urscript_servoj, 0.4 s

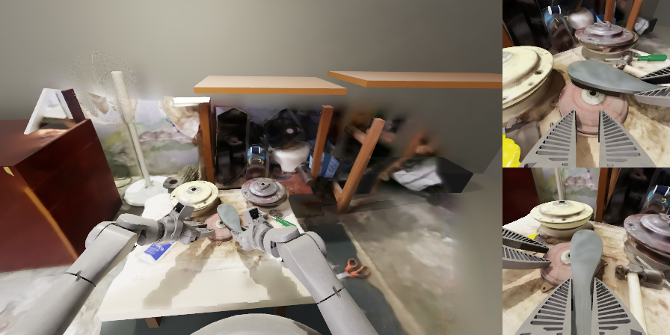R joints -44 -2 -26 -104 0 -56 8, 603 65 49, 68 42 -60, 53 -85 1, 34. L joints 44 32 8 -98 -12 42 -35, 624 188 39, 63 -46 -63, -59 -80 -1, 39. Base. Camera 37 26 665, 87 -1 -50, 0 -100 1
servoj([-0.7623, -0.0387, -0.4531, -1.8217, -0.0083, -0.9714, 0.1368]) # right
rq_move(182) # right
servoj([0.7641, 0.5621, 0.1469, -1.7084, -0.2015, 0.7417, -0.6042]) # left
rq_move(173) # left
set_base([0.000, 0.000, 0.0000])

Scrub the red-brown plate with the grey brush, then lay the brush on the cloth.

servoj([-0.7600, -0.0290, -0.4643, -1.8273, -0.0109, -0.9924, 0.1243]) # right
rq_move(255) # right
servoj([0.7679, 0.5613, 0.1467, -1.7108, -0.2014, 0.7518, -0.6008]) # left
rq_move(172) # left
set_base([0.000, 0.000, 0.0007])
